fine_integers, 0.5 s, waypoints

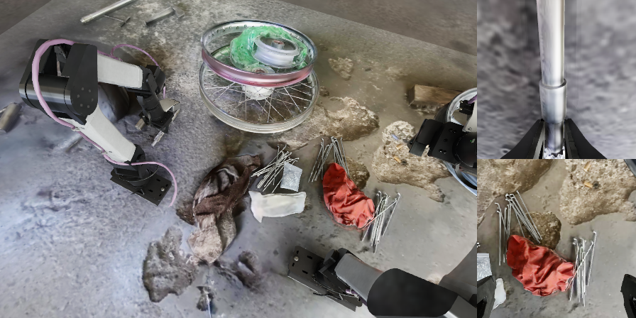R 284 -358 311, 46 0 -89, 0 -100 1, 90. L 200 370 15, -3 -2 -100, 0 -100 2, 14. Camera -87 -87 714, 39 19 -90, 45 -89 0
28401,-35812,31127,30478,54,7437,8960,19985,37009,1547,31194,-39,-440,1389

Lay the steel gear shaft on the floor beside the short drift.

28393,-35807,31133,30478,57,7437,8960,20456,37176,1634,31371,-18,-221,0
